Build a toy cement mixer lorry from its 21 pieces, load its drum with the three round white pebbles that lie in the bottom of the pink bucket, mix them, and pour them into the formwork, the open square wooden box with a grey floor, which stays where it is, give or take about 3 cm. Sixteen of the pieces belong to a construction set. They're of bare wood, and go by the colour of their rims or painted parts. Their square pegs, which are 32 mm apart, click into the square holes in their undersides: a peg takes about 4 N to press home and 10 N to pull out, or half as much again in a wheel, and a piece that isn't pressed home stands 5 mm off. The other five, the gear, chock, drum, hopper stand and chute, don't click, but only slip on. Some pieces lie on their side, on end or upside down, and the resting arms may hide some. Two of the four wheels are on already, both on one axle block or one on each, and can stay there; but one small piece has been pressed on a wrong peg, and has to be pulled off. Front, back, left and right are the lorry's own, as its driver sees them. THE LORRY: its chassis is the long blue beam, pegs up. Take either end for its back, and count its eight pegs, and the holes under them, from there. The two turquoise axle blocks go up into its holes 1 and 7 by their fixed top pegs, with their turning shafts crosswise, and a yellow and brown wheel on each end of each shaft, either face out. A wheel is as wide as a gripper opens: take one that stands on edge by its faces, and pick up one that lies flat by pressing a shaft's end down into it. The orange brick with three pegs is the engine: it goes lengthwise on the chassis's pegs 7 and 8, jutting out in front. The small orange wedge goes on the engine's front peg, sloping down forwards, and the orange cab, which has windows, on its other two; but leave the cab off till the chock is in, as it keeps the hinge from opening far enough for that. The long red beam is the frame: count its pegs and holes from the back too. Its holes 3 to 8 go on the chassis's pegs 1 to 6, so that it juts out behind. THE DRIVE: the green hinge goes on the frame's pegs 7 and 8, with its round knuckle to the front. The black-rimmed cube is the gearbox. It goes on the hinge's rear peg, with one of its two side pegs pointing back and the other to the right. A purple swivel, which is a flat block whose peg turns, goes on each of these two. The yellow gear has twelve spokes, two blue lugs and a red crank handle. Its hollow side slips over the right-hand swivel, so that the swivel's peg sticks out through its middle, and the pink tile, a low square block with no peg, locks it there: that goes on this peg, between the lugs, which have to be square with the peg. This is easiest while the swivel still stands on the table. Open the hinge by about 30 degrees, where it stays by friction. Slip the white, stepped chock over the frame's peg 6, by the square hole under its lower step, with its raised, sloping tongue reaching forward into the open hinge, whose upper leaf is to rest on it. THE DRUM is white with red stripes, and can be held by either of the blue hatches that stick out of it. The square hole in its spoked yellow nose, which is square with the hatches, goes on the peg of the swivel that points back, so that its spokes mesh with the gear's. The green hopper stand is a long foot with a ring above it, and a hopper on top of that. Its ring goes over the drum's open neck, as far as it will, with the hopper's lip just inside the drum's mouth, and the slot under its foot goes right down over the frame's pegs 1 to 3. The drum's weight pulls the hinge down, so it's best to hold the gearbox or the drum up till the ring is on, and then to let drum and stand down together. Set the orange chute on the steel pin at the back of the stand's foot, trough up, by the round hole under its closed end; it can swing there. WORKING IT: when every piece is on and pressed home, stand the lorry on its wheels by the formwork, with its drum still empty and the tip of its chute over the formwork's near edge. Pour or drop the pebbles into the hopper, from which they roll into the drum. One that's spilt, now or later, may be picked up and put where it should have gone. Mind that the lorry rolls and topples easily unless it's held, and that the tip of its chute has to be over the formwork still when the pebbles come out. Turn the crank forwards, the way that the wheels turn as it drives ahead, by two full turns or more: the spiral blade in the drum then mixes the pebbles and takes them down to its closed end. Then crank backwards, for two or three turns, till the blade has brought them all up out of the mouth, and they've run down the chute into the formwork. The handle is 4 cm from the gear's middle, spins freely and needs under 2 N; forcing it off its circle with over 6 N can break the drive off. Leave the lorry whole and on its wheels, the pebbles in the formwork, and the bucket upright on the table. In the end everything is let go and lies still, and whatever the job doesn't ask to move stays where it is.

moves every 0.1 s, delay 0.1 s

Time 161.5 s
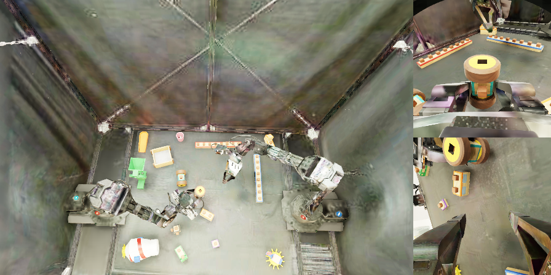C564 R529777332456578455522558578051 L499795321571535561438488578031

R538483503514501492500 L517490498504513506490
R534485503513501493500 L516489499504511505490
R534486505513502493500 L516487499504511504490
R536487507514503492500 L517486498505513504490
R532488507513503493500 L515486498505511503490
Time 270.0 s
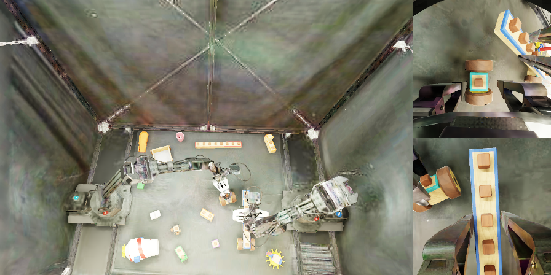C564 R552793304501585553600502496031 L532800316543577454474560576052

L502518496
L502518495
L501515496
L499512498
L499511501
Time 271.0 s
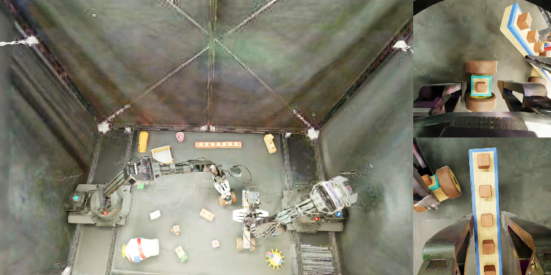C564 R552793304501585553600502496031 L533805314542578453474560576052

L499503501
hold
hold
hold
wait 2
L500500500500500500460
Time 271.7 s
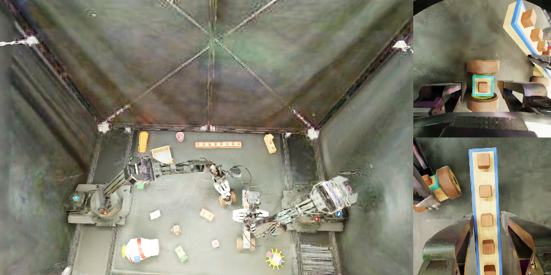C564 R552793304501585553600502496031 L532805314542578453474560576052

L500500500500500500460
L500500500500500500462
L500500500500500500470
L500500499500500500470
L500500500500500500470
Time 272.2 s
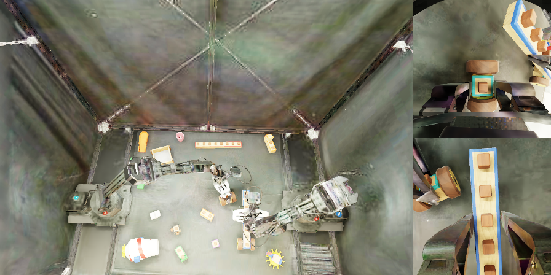C564 R552793304501585553600502496031 L532805314542578453474560576031

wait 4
R499499500 L499493502501500500490
R499498501 L498487504502500501490
R497497504 L495486513508499503490
R494497507 L493485519513499503490
R492498514 L492485527517499503490
R490499518500500499490 L492485531520499504490
R489499521 L491486532521499505490
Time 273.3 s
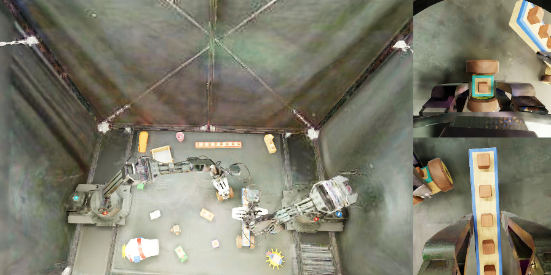C564 R551793308502584554600500496031 L528805323535588468468543585031

R488498522 L491485532522499504490
R487498522499500500490 L491484530521500504490
R488498520 L493484526519500503490
R490498515 L495486520515500502490
R490498513 L497486517512500501490
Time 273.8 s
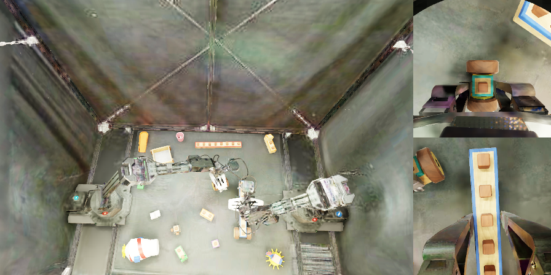C564 R548794317504585553600498496031 L523804335525596494465515592031

R490498512500500500490 L498488515511499501490
R490498512 L499488513509499500490
R492497511 L500488510508500500490
R493497507 L501488507506500499490
R493497504 L502490504504500498490
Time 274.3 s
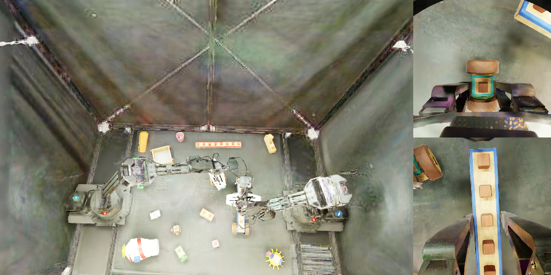C564 R547794321505585553600497495031 L521805340521598504465504593031

R494497501 L504493502503499497490
R494497501 L503496503503499498490
R495497501 L501497502503500499490
R495497501 L500498500
R496498501 L500498500
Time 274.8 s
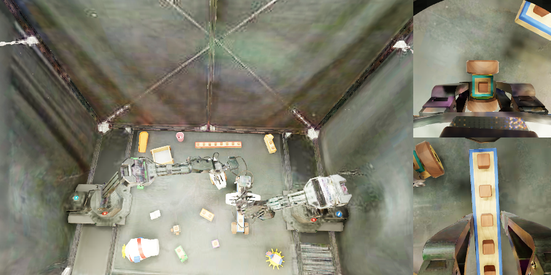C564 R546794321504585553600498495031 L521805342522597508465501594031

R498499500 L500498499
L500498499
L500498499
L500498499
L500498499
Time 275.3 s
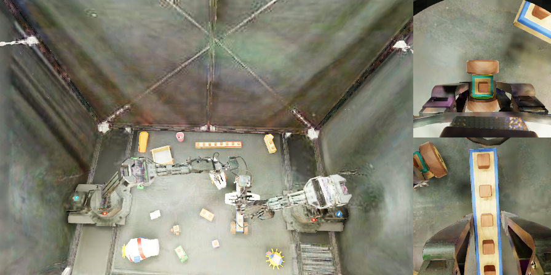C564 R545793322504585553600498496031 L521805342522597508465500594031

L499497499
L500496500
L501497501
L501496501
L501496500
L501496500
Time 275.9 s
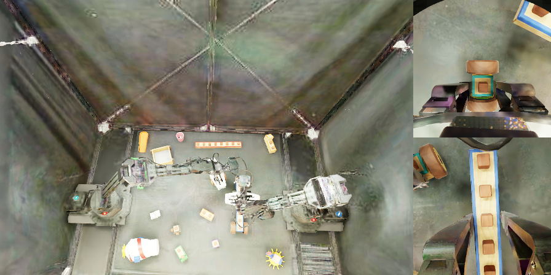C564 R545793321504585553600498496031 L521805341522597508465500594031

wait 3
L500501500
L500502500
L500504500
L500505500
L499507500
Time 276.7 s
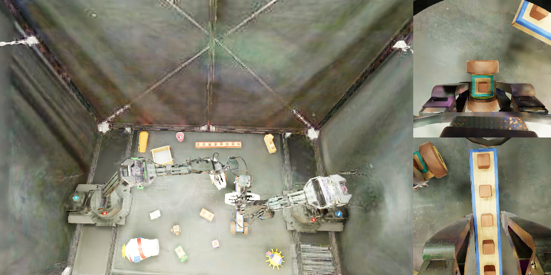C564 R545793321504585553600498496031 L522804341523597509465500593031

L499507500
L499507500
L498507500
L499506499
L498507500
L498507500
L498506500
L499507500
L499506499
L498506499
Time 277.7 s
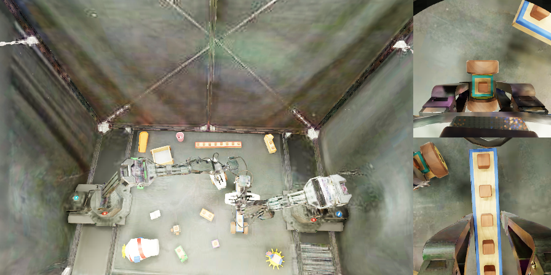C564 R545793322504585553600498496031 L522805341523597509465500594031

L499503500
hold
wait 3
L499500500500499500517
L499499500500500500517
L499499500500500500515
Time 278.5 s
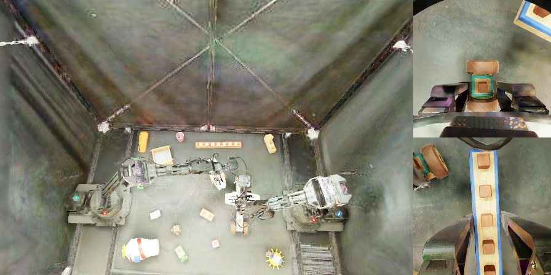C564 R545793322504585553600498496031 L521806341523597509464500593045

hold
L497490499
L495480497
L495470499501500497500
L498460501503500494500
